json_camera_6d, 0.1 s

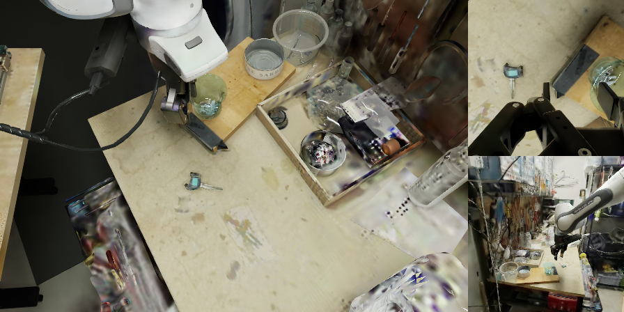R -80 -85 656, 1 45 89, 16 -88 45, 54. Camera 673, 1 -45 -89
{"arm": {"position": [-0.080, -0.085, 0.656], "rotation": [-0.987, -0.142, 0.078, 0.162, -0.880, 0.447], "gripper": 0.054}}

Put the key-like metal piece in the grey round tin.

{"arm": {"position": [-0.064, -0.045, 0.649], "rotation": [-0.987, -0.145, 0.072, 0.162, -0.882, 0.442], "gripper": 0.030}}
